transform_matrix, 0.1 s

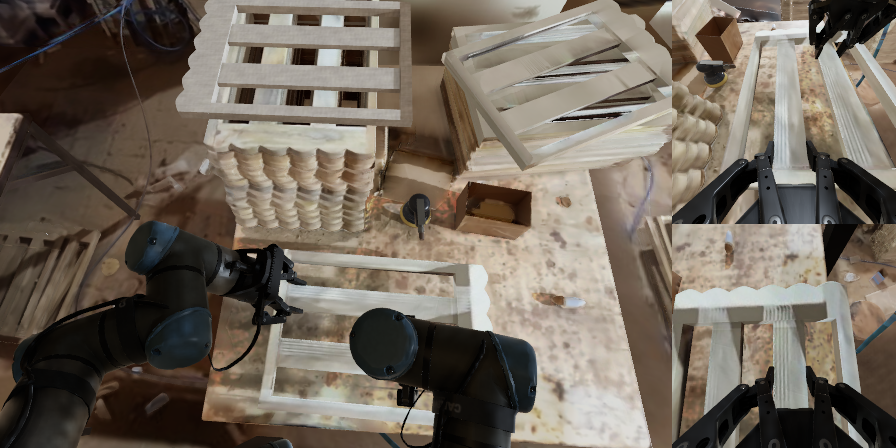R 249 83 95, -1 -29 -96, -100 4 0, 50. L 360 302 96, -2 -59 -81, -100 4 -1, 50. Camera 194 203 829, 40 4 -91, 5 -100 -2
right matrix: -0.036 -0.999 -0.007 0.249 -0.957 0.036 -0.287 0.083 0.287 -0.004 -0.958 0.095; gripper: 0.050
left matrix: -0.034 -0.999 -0.017 0.360 -0.810 0.037 -0.586 0.302 0.586 -0.006 -0.810 0.096; gripper: 0.050

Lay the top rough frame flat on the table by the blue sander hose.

right matrix: -0.045 -0.999 -0.010 0.245 -0.956 0.046 -0.288 0.095 0.288 -0.004 -0.957 0.084; gripper: 0.011
left matrix: -0.036 -0.999 -0.019 0.358 -0.811 0.040 -0.584 0.313 0.585 -0.006 -0.811 0.084; gripper: 0.010
